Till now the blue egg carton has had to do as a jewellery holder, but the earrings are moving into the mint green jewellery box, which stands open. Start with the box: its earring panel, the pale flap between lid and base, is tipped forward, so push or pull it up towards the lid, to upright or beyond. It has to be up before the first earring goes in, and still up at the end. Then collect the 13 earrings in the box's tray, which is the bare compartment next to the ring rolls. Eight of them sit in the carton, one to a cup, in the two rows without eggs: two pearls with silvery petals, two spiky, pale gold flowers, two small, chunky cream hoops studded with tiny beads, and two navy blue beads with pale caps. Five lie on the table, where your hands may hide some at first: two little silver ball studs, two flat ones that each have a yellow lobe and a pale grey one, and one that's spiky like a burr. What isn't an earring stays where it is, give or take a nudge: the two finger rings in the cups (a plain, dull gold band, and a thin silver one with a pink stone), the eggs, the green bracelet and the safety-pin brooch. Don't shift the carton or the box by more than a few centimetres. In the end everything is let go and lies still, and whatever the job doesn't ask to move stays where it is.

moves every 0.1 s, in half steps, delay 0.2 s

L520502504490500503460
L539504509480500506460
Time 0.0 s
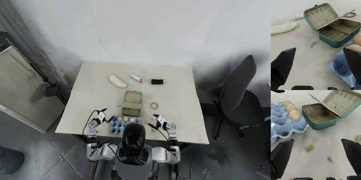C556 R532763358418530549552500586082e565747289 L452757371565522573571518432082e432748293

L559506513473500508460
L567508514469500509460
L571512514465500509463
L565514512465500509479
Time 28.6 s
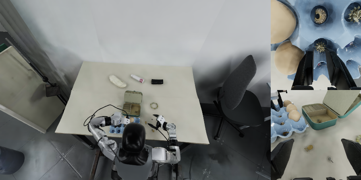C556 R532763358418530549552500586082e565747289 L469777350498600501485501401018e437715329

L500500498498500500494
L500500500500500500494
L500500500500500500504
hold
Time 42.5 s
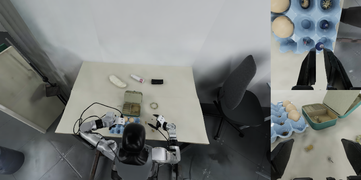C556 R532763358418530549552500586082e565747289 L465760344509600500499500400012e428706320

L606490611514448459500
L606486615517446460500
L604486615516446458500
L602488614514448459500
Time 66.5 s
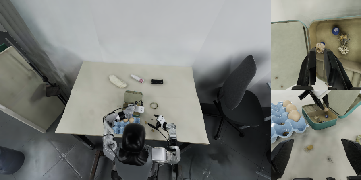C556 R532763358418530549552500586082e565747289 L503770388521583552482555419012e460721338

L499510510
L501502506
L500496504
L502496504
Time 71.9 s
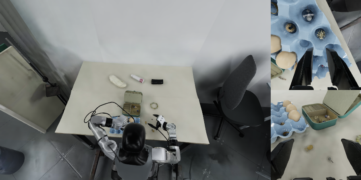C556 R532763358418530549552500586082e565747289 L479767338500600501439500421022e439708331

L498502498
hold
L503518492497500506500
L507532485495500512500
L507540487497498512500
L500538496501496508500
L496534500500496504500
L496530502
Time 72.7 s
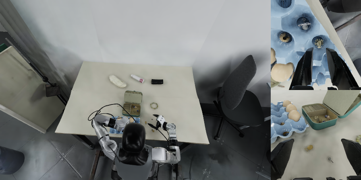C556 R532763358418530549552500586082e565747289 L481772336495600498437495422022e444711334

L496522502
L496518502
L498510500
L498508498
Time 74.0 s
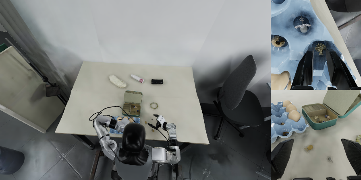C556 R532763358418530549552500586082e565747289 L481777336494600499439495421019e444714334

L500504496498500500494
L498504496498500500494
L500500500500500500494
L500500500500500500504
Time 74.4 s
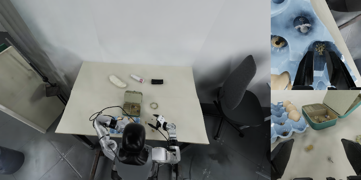C556 R532763358418530549552500586082e565747289 L481777336494600499439495421018e445714334

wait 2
L500470500
L500440500
L505414510502498498500
L508408519502496496500
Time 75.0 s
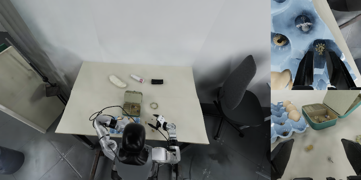C556 R532763358418530549552500586082e565747289 L481775337494600500439496421018e444713334

L524436566515484487500
L537466605526474478500
L548490638534466471500
L549492652540466470500
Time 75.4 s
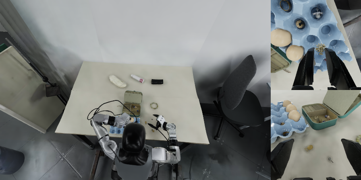C556 R532763358418530549552500586082e565747289 L483762344498600505443503418018e444706333

L550492656542466470500
L548490658542464470500
L541504643538468473500
L533518628532472475500
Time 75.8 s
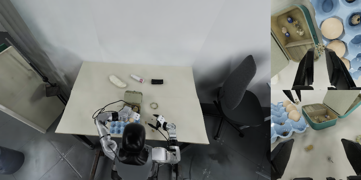C556 R532763358418530549552500586082e565747289 L492762368511596527462529412018e449711336

L517538585521482484500
L507552552511490493500
L500544526506496497500
L501528516
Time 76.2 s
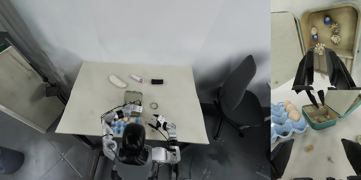C556 R532763358418530549552500586082e565747289 L498769386517589542479545413018e458718338

L499508510
L501500506
L501496506
L500496504
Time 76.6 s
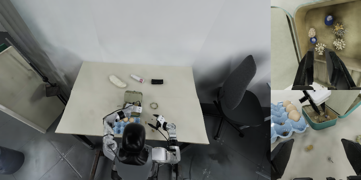C556 R532763358418530549552500586082e565747289 L498775388517588543481546413018e460722337

L500494504
L500494504
L500494504
L500494504
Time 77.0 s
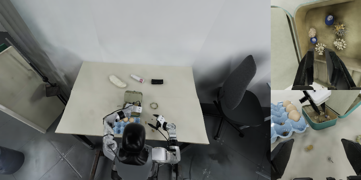C556 R532763358418530549552500586082e565747289 L498775388517588544481546414018e460722337

L500494504
L500494504
L500494504
L500494504
L500494504
L500494504
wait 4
R508514505491502487460 L500500500500500500514
R517528511481502472460 L500500500500500500508
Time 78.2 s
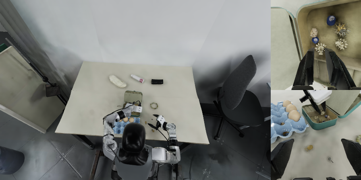C556 R532763358418530549552500586082e566747289 L498774388518588544480547414018e460722337

R521538512472504460460 L496468498
R521540512470504458471 L494438499
R523542508468506459483 L473434488491486493500
R523540508470506456494 L456450478479474484500
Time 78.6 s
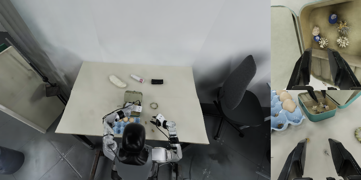C556 R534767360425547546552501585031e568744293 L497771389517588545480548414026e458720337

R525544508477504468500 L431472472470460477500
R529546512486504479500 L425482470468456473500
R525534508493504491500 L419490467465452471500
R512516505 L417494467463452471500
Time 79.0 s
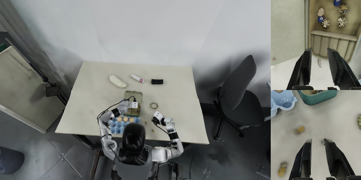C556 R537773362437568539554502584020e569740299 L487762387517591539499539408026e451715336

R505502506 L417494467463452471500
R505500506 L417496469465452471500
R502498504 L423496473468456473500
R502498504 L433496474472460474500
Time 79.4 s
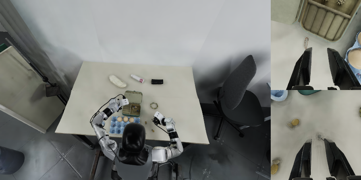C556 R539776362440570538555503583020e569740300 L471760383521594526531518407026e442713333

R502496504 L462498483482476483500
R502498504 L483502489491488491500
R502498504 L501504494496498496500
R502498504 L501504494
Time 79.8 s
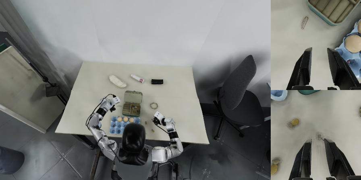C556 R539776362440570538555503583020e569740300 L460759380527594519551503414026e437712330

R502498504 L500504496
R502498504 L502504496
R502496504 L500504496
R500496504 L502504496
L502504496
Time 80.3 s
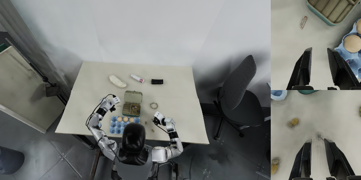C556 R540776362440571538555502583020e569740300 L460759380528594518551502414026e437712330

L502504496
L502504496
L502504496
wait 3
R498504502
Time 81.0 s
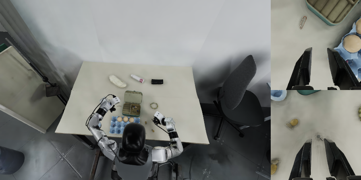C556 R539776363440570538555502583020e569740300 L460759379528594518551501414026e437713329

R494510505
R494512505
R492514505
R494514505
R494514505
R494516503
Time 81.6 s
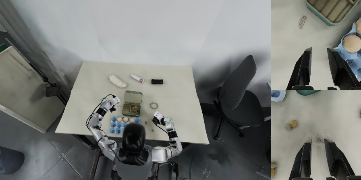C556 R538777363440570538555502583020e568741301 L460759379528594517551500414026e437713329

R494516503
R496516502
R498514502
R500514500
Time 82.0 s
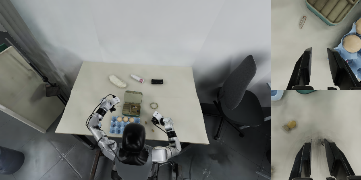C556 R537779364440570538555502583020e567742301 L460759379528594517551500414026e437713329

R500500500500500500500
R500500500
hold
hold
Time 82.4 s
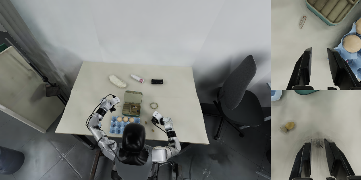C556 R537780365439569539555501584020e566742302 L460759379528594517551500414026e437713329

hold
R500504498
R502506498
R502508498
R504510496
R502512496
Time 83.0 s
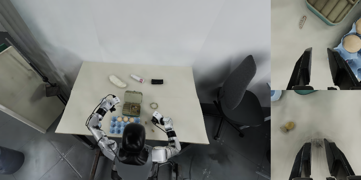C556 R537780365439570539555501584020e566742302 L460759379528594517551500414026e437713329

R502514496
R501514494
R501514494
R500500500500500500500
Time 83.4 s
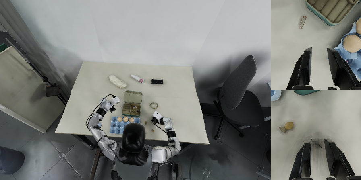C556 R537780366439569539554500584020e566742302 L460759379528594517552500414026e437713329

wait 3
R504502498500500500494
R506502495500500500494
R506502495500500500490
R506502497500500500491
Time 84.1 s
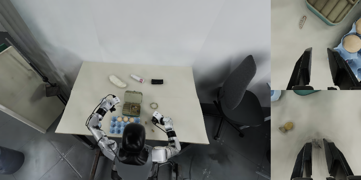C556 R537780366439569540554500584017e566742302 L460759379528594517551500414026e437713329

R504502498500500500493
R502502498498500500495
R502502498498500500495
R504504496498500500495
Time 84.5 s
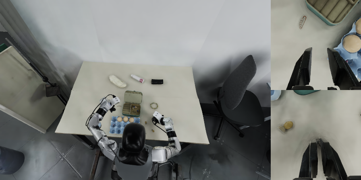C556 R537780366439568540554500584006e566742302 L460759379528594517551500414026e437713329

R504502498500500500504
R504502498
R504504498
R502504498
R504504498
R502502498
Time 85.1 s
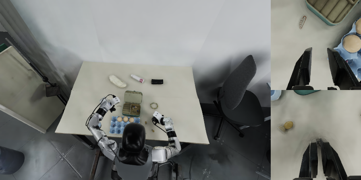C556 R537780366439568540554499584006e567742302 L460759379528594517551500414026e437713329

R502502496
R502504498
R502502498
R502502498
R502504496
R502504498
R502502498
R502504496
R502502498
R502502498
R502502496
R502502498
R502504498
R502476498
R502448498
R484422505500502498500
R465412515500502496500
R429442534499506488500
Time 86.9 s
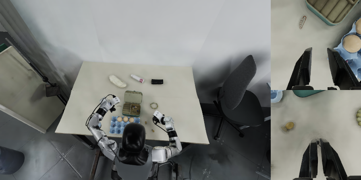C556 R538775366440569540555499584006e567740303 L460759379528594517551500414026e437713329

R404476549498508478500
R387504558498510472500
R393514562497512466500
R407528558497514468500
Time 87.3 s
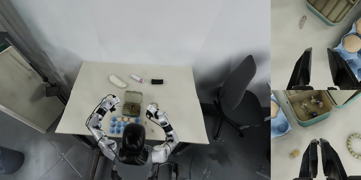C556 R523763373445572542555494583006e561737314 L460759379528594517551500414026e437713329

R420534555497514468500
R455552538498510478500
R482562526501506486500
R501554514503504494500
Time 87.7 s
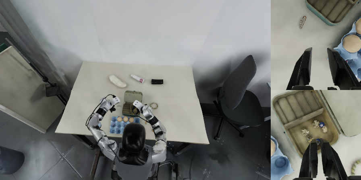C556 R504766383459580544558486580006e543734327 L460759379528594517551500414026e437713329

R497536506
R500518504
R496506502
R496500502
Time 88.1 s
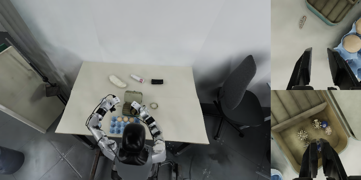C556 R503775385463582545560484578006e538735327 L460759379528594517551500414026e437713329

hold
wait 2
R496500500
hold
hold
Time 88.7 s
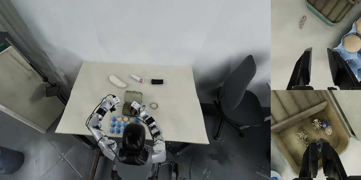C556 R503775385463581545560484578006e538735327 L460759379528594517551500414026e437713329

hold
R498500500500498500525
R498500500500498500525
R500500500500498500517
hold
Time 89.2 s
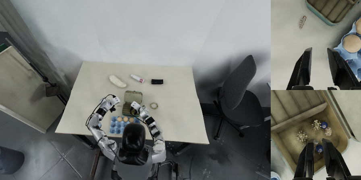C556 R503775385463581546559482579021e538735327 L460759379528594517551500414026e437713329

R502504496
R502504496
R502504496
R505474492
